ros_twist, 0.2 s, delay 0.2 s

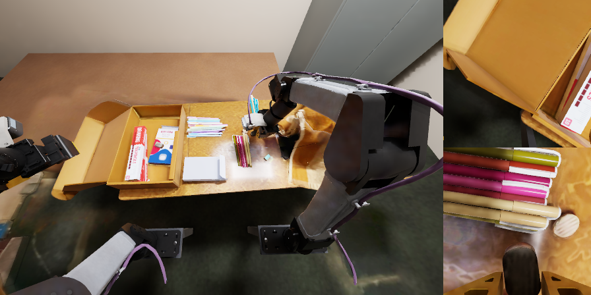R 383 -159 62, 3 31 -95, 97 21 10, 20. L 190 417 231, 34 23 -91, 57 -82 0, 93. Camera 53 2 565, 46 -2 -89, -3 -100 1

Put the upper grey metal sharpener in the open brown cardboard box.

right_twist: {linear: {x: -0.010, y: 0.082, z: 0.060}, angular: {x: 0.06, y: 0.01, z: -0.17}}
right_gripper: {position: 0.015}
left_twist: {linear: {x: 0.000, y: 0.000, z: 0.000}, angular: {x: 0.00, y: 0.00, z: 0.00}}
left_gripper: {position: 0.093}
